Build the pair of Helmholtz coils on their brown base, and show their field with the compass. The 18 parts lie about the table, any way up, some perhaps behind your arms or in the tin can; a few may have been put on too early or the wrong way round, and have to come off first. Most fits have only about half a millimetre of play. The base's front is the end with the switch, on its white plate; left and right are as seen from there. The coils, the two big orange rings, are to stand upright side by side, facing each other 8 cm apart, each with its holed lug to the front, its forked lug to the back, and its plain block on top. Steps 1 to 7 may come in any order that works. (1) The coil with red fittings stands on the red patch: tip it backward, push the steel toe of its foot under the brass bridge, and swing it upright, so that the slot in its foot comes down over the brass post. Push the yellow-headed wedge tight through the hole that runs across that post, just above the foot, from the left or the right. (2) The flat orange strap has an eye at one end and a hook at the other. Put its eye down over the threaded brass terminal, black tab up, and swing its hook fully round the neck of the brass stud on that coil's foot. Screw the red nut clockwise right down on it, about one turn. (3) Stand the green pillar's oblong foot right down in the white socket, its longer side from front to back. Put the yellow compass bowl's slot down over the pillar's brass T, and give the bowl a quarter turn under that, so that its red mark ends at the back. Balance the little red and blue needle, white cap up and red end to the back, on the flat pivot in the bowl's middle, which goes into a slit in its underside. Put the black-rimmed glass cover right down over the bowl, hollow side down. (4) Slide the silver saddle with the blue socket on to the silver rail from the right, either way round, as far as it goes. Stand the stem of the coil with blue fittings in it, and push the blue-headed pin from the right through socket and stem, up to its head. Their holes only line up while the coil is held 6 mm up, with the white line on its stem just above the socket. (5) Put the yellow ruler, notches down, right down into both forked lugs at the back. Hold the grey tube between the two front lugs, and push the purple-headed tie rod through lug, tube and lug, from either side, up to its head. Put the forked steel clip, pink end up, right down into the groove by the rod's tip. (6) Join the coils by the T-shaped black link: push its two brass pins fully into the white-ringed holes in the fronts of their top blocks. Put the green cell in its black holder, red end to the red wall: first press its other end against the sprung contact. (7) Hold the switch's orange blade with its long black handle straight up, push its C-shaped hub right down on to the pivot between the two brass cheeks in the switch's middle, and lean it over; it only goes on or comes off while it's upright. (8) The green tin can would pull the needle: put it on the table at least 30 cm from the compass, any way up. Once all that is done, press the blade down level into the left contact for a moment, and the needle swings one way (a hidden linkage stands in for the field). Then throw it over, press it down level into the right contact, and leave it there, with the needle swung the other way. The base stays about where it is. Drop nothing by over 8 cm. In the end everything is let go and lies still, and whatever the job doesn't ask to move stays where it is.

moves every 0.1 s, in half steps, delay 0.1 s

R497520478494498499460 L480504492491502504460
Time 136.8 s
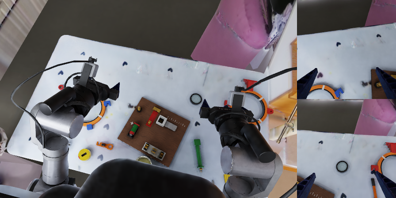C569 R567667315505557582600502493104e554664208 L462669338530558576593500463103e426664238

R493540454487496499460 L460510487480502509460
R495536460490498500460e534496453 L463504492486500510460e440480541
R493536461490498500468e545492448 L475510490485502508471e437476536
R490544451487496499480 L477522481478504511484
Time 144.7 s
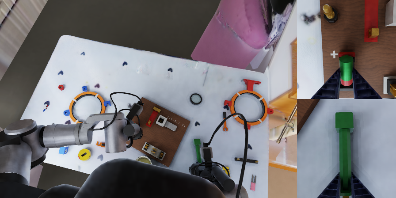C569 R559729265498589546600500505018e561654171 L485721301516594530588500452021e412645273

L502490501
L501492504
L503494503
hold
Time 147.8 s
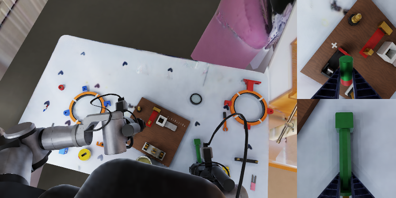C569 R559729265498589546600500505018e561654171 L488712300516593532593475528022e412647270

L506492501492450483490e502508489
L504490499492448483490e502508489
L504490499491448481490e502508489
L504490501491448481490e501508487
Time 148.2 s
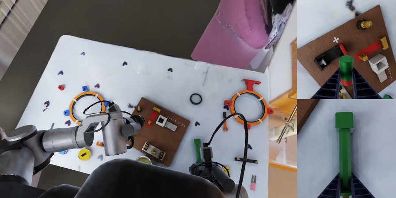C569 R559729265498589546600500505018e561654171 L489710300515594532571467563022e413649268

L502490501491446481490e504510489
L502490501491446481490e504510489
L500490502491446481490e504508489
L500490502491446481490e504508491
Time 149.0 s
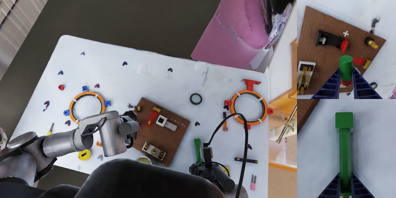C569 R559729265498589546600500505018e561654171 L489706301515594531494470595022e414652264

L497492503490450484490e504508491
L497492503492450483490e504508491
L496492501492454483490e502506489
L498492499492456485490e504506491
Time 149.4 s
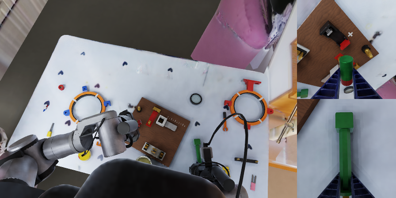C569 R559729265498589546600500505018e561654171 L488704301515594530457479588022e414654262

L498494500492458485490e504506491
L498494500492460485490e504506491
L495494503493462487490e502506491
L497494503493466489490e504506493
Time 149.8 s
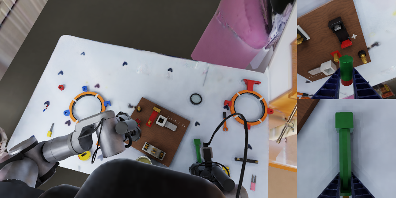C569 R559729265498589546600500505018e561654171 L487703302516594529431489571022e414655260

L496496501495468489490e503504493
L498496500496472491490e501504494
L498496500496478493490e503504495
L499496502496480493490e503502495
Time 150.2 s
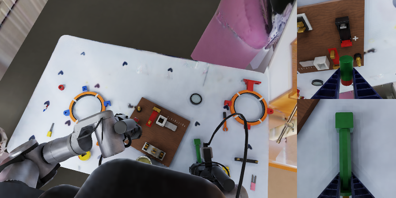C569 R559729265498589546600500505018e561654171 L487702302516594529417497556022e415655259

L498498500497484495490e501502496
L498500500499490496490e501502498
L500500500500494498490e500502498
Le502500500
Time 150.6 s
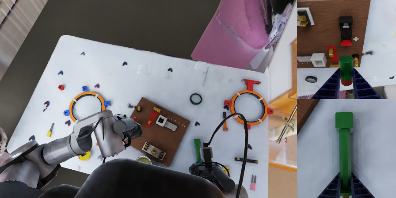C569 R559729265498589546600500505018e561654171 L486702302516594529413500549022e415656259

hold
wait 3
L500524500
L500544500
L497550495
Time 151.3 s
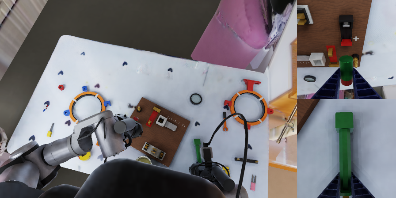C569 R559729265498589546600500505018e561654171 L487706302517594529412501548022e415656258

L497528497
L498522499
L500524500
L497526497
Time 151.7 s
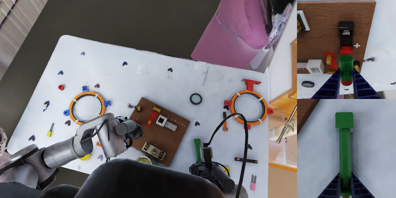C569 R559729265498589546600500505018e561654171 L487711302516594529412500548022e414657256

L499522496e494498501
L500518498e495496503
L500514498
L500512498
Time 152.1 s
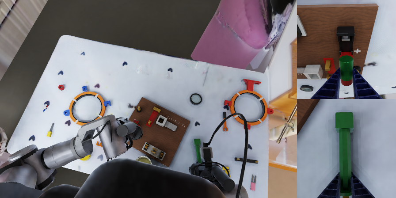C569 R559729265498589546600500505018e561654171 L487715302516594529412500548022e413657255

L500514498
L500514498
L499510496
L500504498
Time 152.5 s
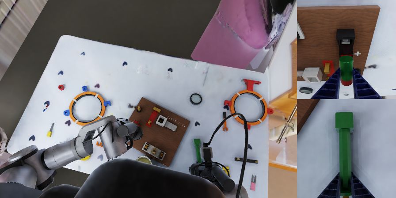C569 R559729265498589546600500505018e561654171 L487717302516594529412500548022e413657255

hold
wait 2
L500508498
L499514496
L497518495
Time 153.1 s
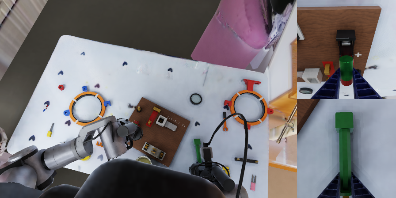C569 R559729265498589546600500505018e561654171 L486718302516594529412500548022e413657255

L499518494
L499518494
L498516492
L497510495
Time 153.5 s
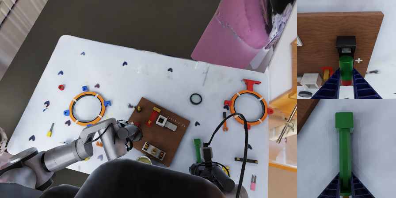C569 R559729265498589546600500505018e561654171 L486721301516594529412500548022e413657253

L496506493
L496504491
L493504489
L495502489
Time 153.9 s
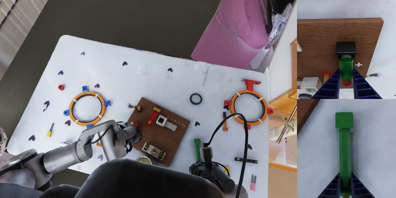C569 R559729265498589546600500505018e561654171 L485722300516594529412500548022e412657252

L496502491
L496504493
L499504494
L499504494
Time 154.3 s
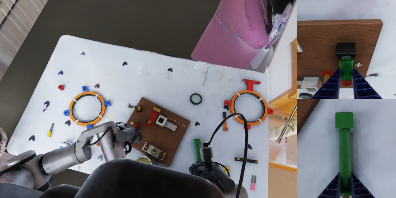C569 R559729265498589546600500505018e561654171 L485722299516594529412500548022e412657252

L499504494
L499504494
L499504494
L497502495
L497502497
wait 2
L500504498494498501490
L500506498489498505490
L500504502489500507490
L498504500489502507490
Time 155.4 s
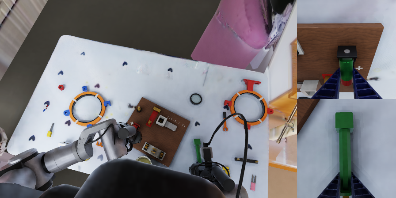C569 R559729265498589546600500505018e561654171 L485723299514596524412501548022e414657254

L498504500489500505490
L498506500489500507490
L500506502489500507490
L500504500489500507490
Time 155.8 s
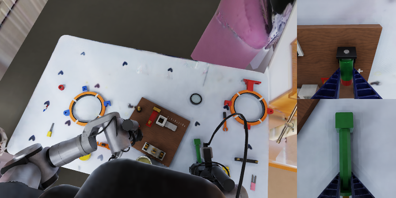C569 R559729265498589546600500505018e561654171 L485724299509598516412500548022e417657257

L500504500491500504490
L500504500491500504490
L500504500491500504490
L500504500491500504490
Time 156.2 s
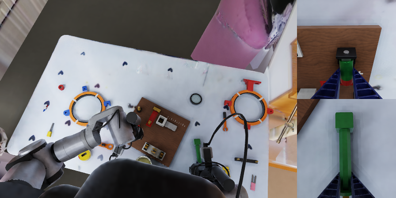C569 R559729265498589546600500505018e561654171 L485725299506599510412501548022e420656261

L500506500491500504490
L500506498491500504490e510490524
L500506498491500506490e508488527
L500506498491502506490
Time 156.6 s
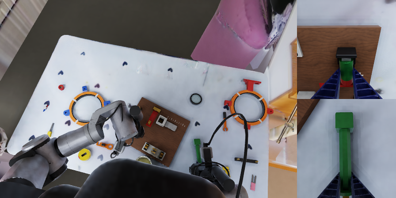C569 R559729265498589546600500505018e561654171 L485725299503600504412501547022e423655264

L500508498491500504490
L500500500500500500490
L500500500500500500490
hold
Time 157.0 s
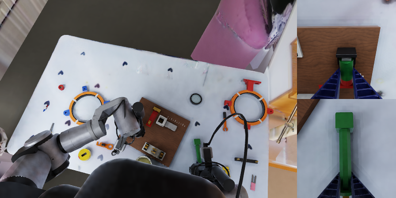C569 R559729265498589546600500505018e561654171 L485726299502600502412501548022e424654266

hold
hold
hold
L500504498496500501490
L500508498495500503490
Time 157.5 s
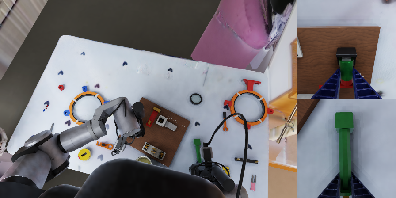C569 R559729265498589546600500505018e561654171 L485726299501600500412501548022e425654267

L500508498
L500500500
hold
hold
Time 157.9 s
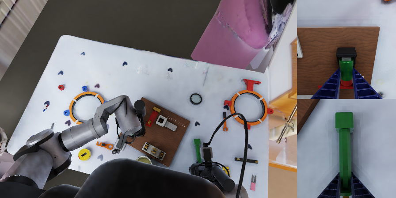C569 R559729265498589546600500505018e561654171 L485726299500600499412500548022e426654267

hold
R500472500 L500500500500500500514
R500444500 L500500500500500500514
R500418502 L498472499500500500512
R502410500 L498444500
R503416503 L479444497503508497538e457472525
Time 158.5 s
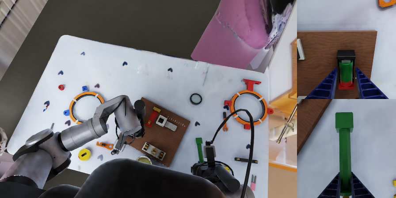C569 R558715264498589545600500504018e563653171 L484721297499600498412500548034e423653268

R503428505 L455460484503516497538e430466517
R501454504 L460478487502512500524
R501480504 L464490480501512498505
L449496475501516498500
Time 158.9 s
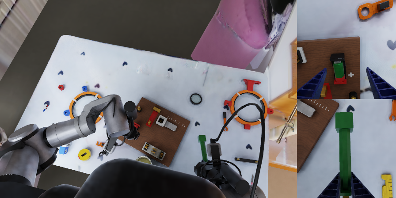C569 R559706265498589546600500505018e565653172 L475716294499600499417500555071e412648269

L438498472502518500500e422462494
L440496473501518498500e425454495
L438496472502520500500
L439496469502518500500
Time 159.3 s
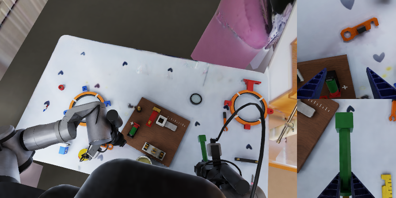C569 R559706265498589546600500505018e565653173 L462716288499600499424500565071e399641266

L441496469501518498500
L440496471501518498500
L440496471501518498500
L440496471502518500500
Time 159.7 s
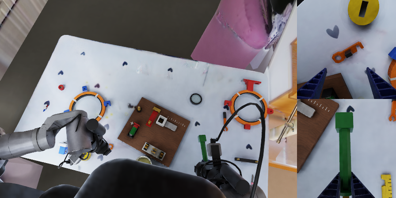C569 R559706265498589546600500505018e565653173 L449716281500600499433500575071e386633260

L444498472500516500500
L454498478501514498500
L463496484501510498500
L470496487502510500500
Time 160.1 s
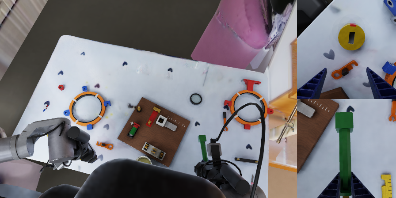C569 R559706265498589546600500505018e565653173 L438716275500600499441501580071e378623255

L477496491502508500500
L482498494502508500500
L485498497502506500500
L489496498502506500500
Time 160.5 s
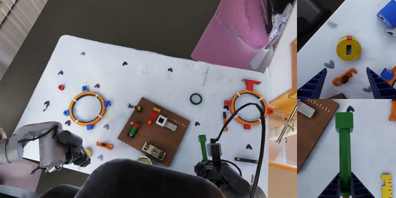C569 R559706265498589546600500505018e565653173 L433716273499600499444501583071e375618253

L492496500
L494496501
L494498501501504498500
L494498501501506498500
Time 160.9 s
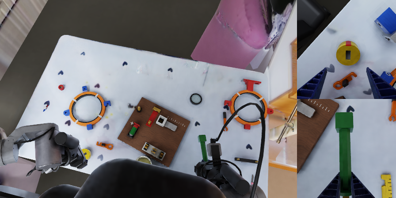C569 R559706265498589546600500505018e565653173 L431716272500600499446501584071e374615252

L494498501
L497498503
L501498506
L503496505
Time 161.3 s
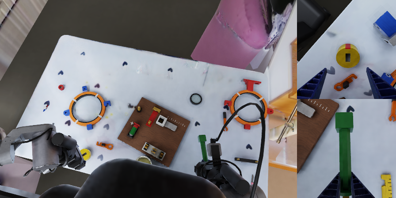C569 R559706265498589546600500505018e565653173 L430716271500600499447501585071e373614251

L503496505
L503498505
L505498505
L506498507
L504498507
L503498505
L503498505
L503498505
L503498505
L503496505
L503498505
L503498503
L503498503
